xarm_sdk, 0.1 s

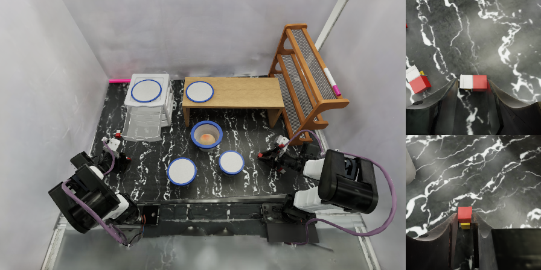R 241 -237 38, 52 79 -31, 84 -55 1, 18. L 236 378 32, 78 -33 -53, -39 -92 -1, 34. Camera -122 11 846, 51 2 -86, 0 -100 -2
right.set_servo_cartesian([240.8, -236.7, 38.3, 178.7, -72.2, 58.0])
right.set_gripper_position(166)
left.set_servo_cartesian([236.2, 377.5, 31.6, -178.7, -57.8, -24.2])
left.set_gripper_position(321)

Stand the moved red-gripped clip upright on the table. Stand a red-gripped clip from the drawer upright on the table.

right.set_gripper_position(358)
left.set_servo_cartesian([236.2, 377.4, 31.7, -178.7, -57.8, -24.2])
left.set_gripper_position(514)
